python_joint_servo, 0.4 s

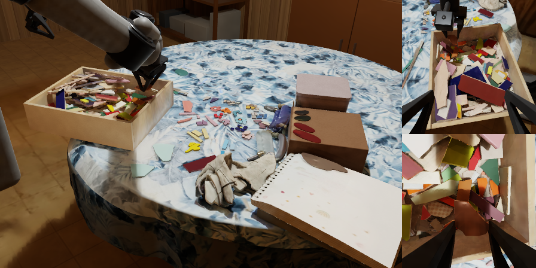R joints -46 3 -58 -74 -23 34 -70, 495 111 101, -1 27 -96, 96 29 7, 40. L joints -47 101 -64 -104 52 -22 -60, 354 324 251, 26 -75 -61, -95 -32 -1, 89. Camera -146 -783 605, 59 61 -53, 72 -70 1
right.servo_j([-0.804, 0.048, -1.004, -1.299, -0.410, 0.599, -1.219])
right.gripper.move(0.040)
left.servo_j([-0.817, 1.758, -1.119, -1.811, 0.908, -0.380, -1.046])
left.gripper.move(0.089)

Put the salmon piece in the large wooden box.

right.servo_j([-0.759, -0.022, -1.007, -1.203, -0.450, 0.547, -1.184])
right.gripper.move(0.000)
